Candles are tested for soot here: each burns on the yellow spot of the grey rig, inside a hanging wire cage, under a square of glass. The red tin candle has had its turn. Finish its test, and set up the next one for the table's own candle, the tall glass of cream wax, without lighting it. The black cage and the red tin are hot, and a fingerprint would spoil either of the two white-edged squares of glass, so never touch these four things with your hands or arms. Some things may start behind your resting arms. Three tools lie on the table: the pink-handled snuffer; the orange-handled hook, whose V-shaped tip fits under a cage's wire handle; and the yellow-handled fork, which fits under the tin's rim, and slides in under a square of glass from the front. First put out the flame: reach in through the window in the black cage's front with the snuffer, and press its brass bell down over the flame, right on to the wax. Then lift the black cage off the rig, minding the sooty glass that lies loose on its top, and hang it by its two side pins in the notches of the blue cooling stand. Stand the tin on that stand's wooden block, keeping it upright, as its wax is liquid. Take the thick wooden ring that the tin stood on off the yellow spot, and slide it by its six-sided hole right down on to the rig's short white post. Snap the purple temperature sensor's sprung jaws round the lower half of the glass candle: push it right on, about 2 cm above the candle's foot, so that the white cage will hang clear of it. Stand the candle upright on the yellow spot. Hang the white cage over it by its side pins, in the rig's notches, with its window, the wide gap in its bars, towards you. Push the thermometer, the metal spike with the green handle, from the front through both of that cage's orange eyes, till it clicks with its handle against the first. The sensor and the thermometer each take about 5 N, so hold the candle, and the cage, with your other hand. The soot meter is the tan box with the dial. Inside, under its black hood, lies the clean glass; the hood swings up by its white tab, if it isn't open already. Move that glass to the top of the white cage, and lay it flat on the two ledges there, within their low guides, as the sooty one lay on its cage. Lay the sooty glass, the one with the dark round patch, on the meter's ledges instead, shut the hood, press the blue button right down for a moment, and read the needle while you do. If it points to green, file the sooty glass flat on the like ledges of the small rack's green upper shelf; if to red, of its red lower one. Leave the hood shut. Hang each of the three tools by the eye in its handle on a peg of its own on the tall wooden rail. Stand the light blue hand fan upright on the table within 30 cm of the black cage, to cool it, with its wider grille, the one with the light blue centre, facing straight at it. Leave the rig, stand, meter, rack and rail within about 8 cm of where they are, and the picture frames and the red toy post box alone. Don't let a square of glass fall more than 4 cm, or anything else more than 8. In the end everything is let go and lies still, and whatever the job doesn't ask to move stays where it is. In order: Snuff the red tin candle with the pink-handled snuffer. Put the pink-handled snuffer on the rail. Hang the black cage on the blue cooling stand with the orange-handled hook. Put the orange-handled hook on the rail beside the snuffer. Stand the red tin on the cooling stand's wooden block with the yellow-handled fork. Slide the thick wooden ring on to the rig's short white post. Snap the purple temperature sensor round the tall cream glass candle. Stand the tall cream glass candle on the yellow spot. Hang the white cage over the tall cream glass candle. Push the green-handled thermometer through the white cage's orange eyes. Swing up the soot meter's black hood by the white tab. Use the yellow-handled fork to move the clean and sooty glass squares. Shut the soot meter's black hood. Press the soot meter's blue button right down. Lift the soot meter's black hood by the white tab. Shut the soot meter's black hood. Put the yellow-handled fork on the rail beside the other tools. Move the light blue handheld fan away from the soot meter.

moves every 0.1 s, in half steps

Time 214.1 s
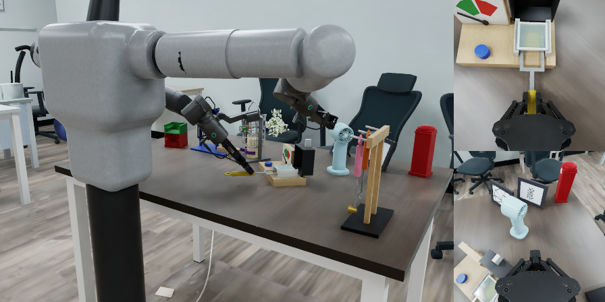C514 R580555535561552560569503428000e540500418 L522594544564576511516500401014e415524580

L513500505
L514500504
L514500504
L514500504
L509500504
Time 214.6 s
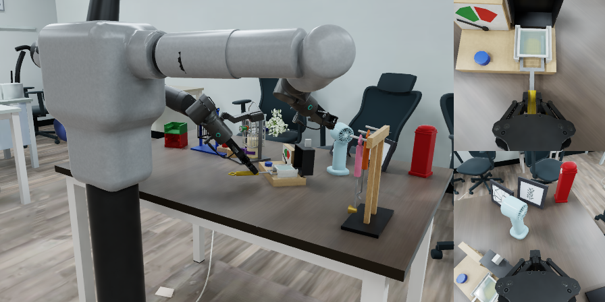C514 R580555535561552560569503428000e540500418 L525594544564576511517500401014e417524579

L507500503
L509500504
L507500503
Le496508498
Le496508498
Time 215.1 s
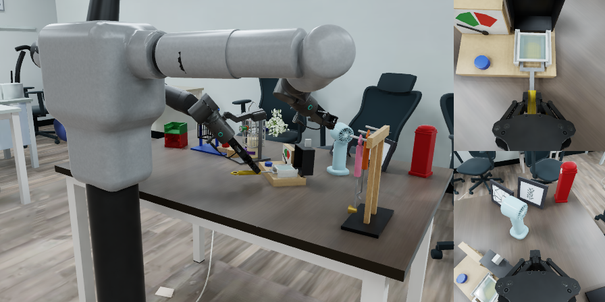C514 R580555535561552560569503428000e540500418 L527594545564576511516500401014e418525578

hold
L498502504
L498502504
L498502504
L499502502
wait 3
L497502501
hold
L498500499501500498490
L499498497
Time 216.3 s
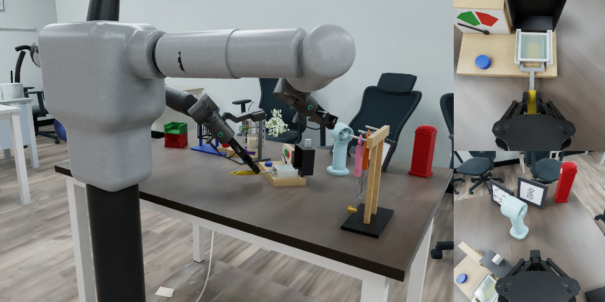C514 R580555535561552560569503428000e540500418 L527594545564576511517501401014e417525578

L497496497
L496494498
L499490497
L501488498
L501486498
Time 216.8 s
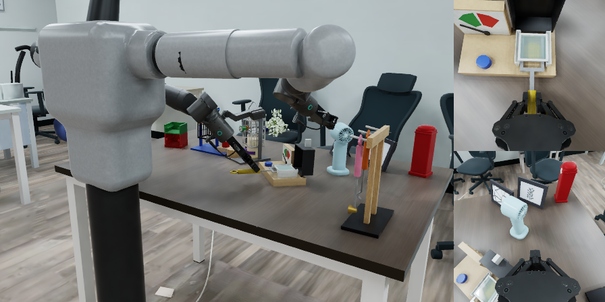C514 R580555535561552560569503428000e540500418 L527592545564576511517501401014e417525578

L498484499
L500484500
L501486498
L501490498
L501492498
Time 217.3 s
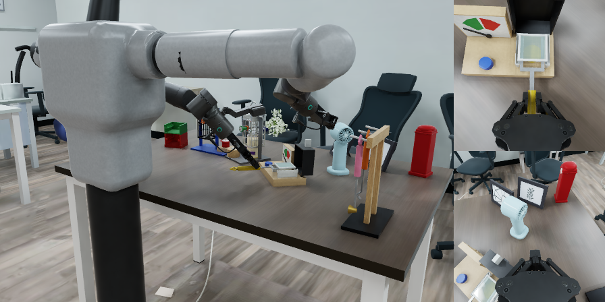C514 R580555535561552560569503428000e540500418 L526590545564576511517501401014e417524579

L500494500
L500496500e494508500
Le494508500
hold
hold
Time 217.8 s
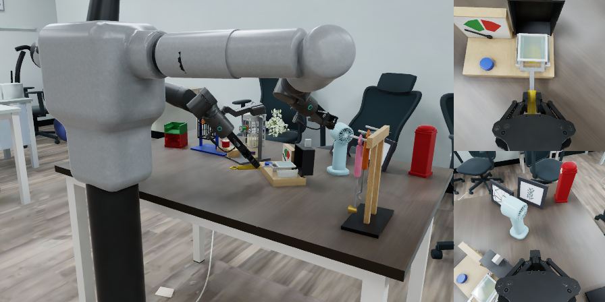C514 R580555535561552560569503428000e540500418 L527589545564576511517501401014e417525579

hold
L497498497
L493498497
L486500496
L480500496
L472500495
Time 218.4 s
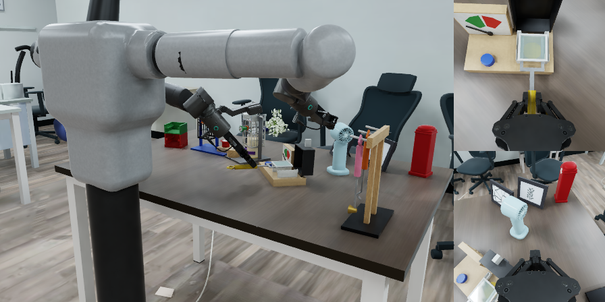C514 R580555535561552560569503428000e540500418 L523589544565575511517501401014e414525580

L464502493
L456502492
L450502490
L450498494
L450496501
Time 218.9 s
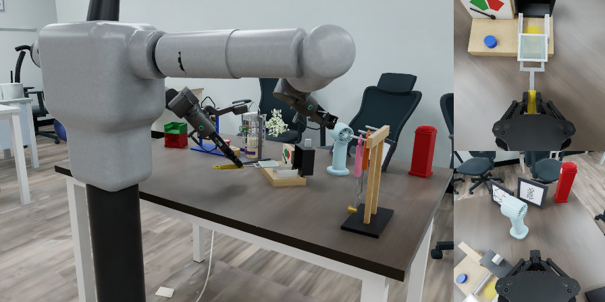C514 R580555535561552560569503428000e540500418 L512588543564576511516501401014e406525583

L454488516498496499490
L459482526500494500490
L468470541500492500490
L473462549500490500490
L477456566501486498490
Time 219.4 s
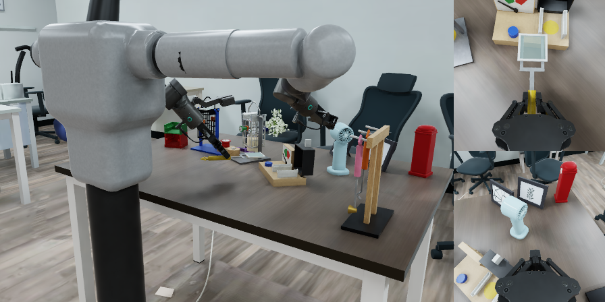C514 R580555535561552560569503428000e540500418 L502582552563576515524500403014e395521587

L478454573501484498490
L480450578501484498490
L481448577501486498490
L480448578501484498490
L482450579501484498490
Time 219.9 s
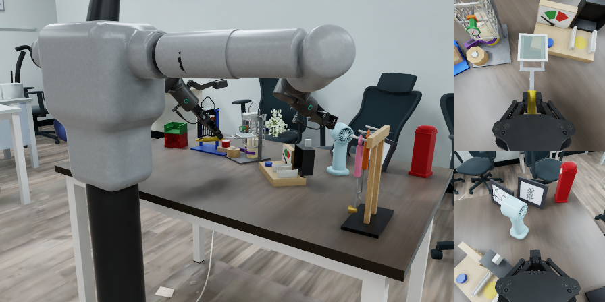C514 R580555535561552560569503428000e540500418 L496571572561576524537499407014e384514590

L482450579503486499490
L482450579502484501490
L484456569500486500490
L486460564501488498490
L487468551501490498490
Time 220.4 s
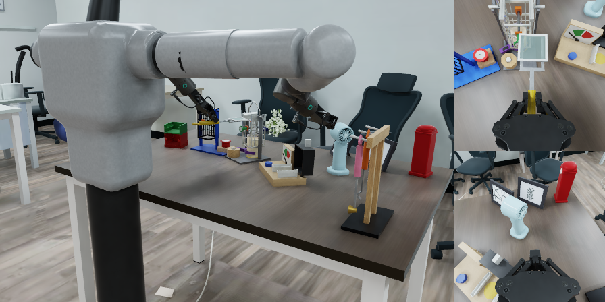C514 R580555535561552560569503428000e540500418 L492560589557576531548500412014e377508590

L492474540501492498490
L495484526
L497488518500496500490
L499494508
L502496505
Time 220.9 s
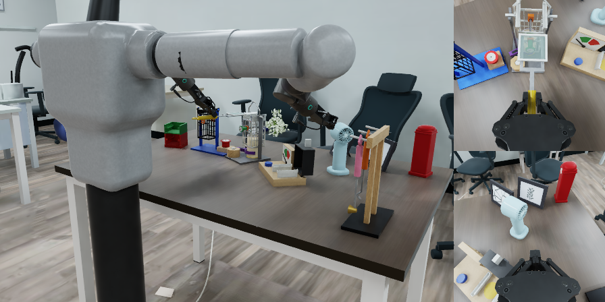C514 R580555535561552560569503428000e540500418 L491557593556576533551500414014e376507590

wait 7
L501500503
hold
L507500503
L513498505
L520498510
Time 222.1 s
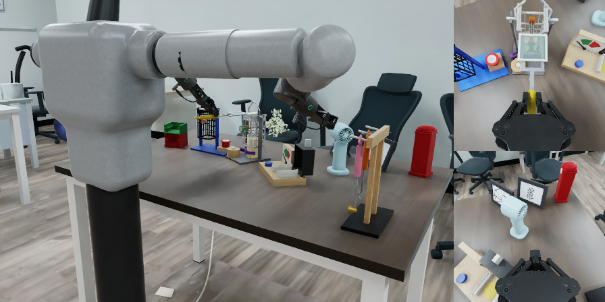C514 R580555535561552560569503428000e540500418 L493557595556576533551500414014e378507590

L522498514
L528500516
L531500519
L533500520
L533500520
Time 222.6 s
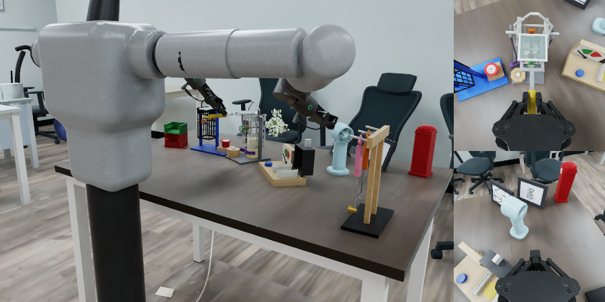C514 R580555535561552560569503428000e540500418 L500557599556576533551500414014e384507591

L520502510
L516502509
L520502510
L519502512
L512502507
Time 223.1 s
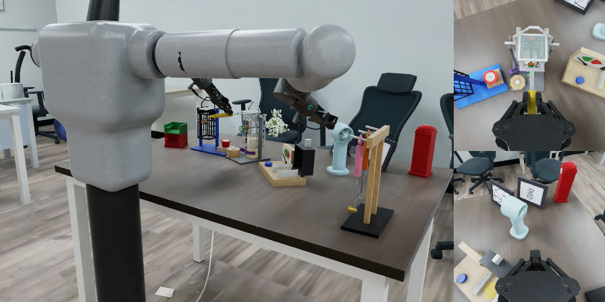C514 R580555535561552560569503428000e540500418 L505557602556576533551500414014e388506591

L508502506
L510502506
L512504507
L509504504
L507502503
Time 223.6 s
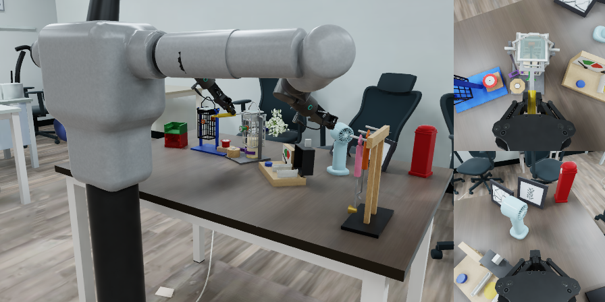C514 R580555535561552560569503428000e540500418 L507557604556576533551500414014e390506590

L507502505
L505502504
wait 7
L498500499
L499502497
L499504497
L499508497
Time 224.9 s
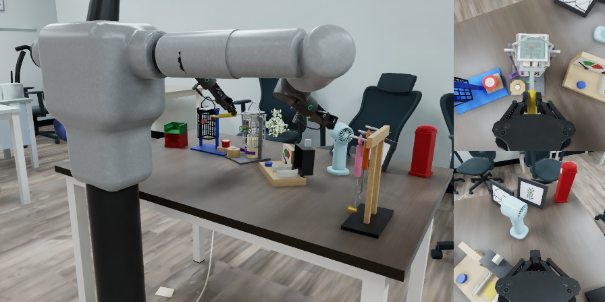C514 R580555535561552560569503428000e540500418 L508557604556576533551500414014e391506590

L499510497502500501490
L499514497
L501514498
L500514496
L501512498
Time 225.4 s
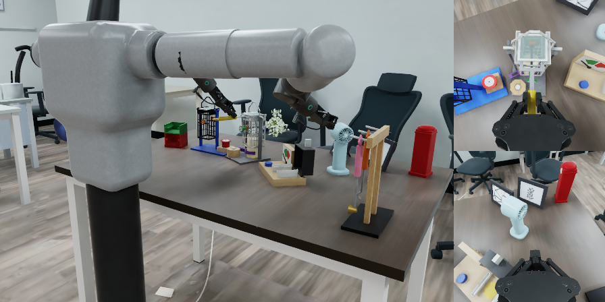C514 R580555535561552560569503428000e540500418 L508560604556576534551501414014e391508590

L501512498
L499510497
L498508499
L500506500
hold
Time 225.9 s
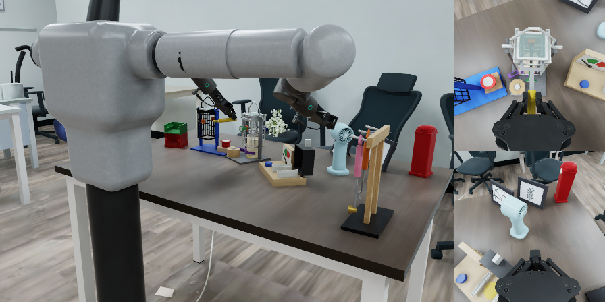C514 R580555535561552560569503428000e540500418 L508562604556576534550501414014e391508590

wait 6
L496500498
L493500495
L482500490
L474500485
L465500479
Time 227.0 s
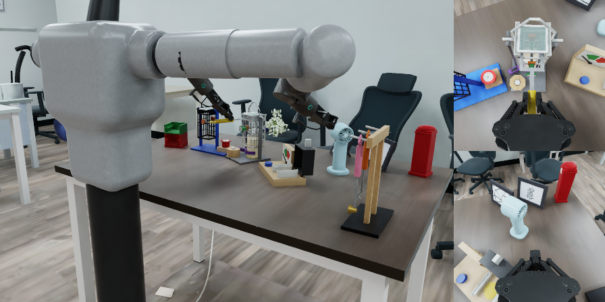C514 R580555535561552560569503428000e540500418 L504562602556576534551501414014e388508590

L461500475
L454500474
L450498475
L443500485500494500490
L439500496498490499490
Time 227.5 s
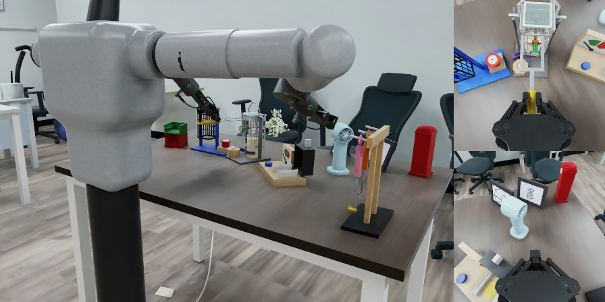C514 R580555535561552560569503428000e540500418 L492562597555576535553501415014e377509590

L433502511499486497490
L432500523501482498490
L448502520500486500490
L452500521498486499490
L442500530499482497490
